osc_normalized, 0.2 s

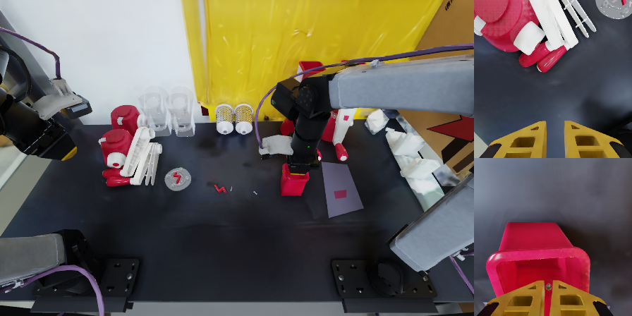R 243 -153 72, 1 0 -100, 100 -8 1, 2. L 201 346 188, 20 -15 -97, -58 -82 1, 8. Camera -88 1 526, 63 -1 -78, 0 -100 1

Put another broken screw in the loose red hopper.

[0.000, -0.001, -0.003, 0.010, 0.006, -0.001, 1.00, 0.000, 0.000, 0.000, 0.000, 0.000, 0.000, 0.83]
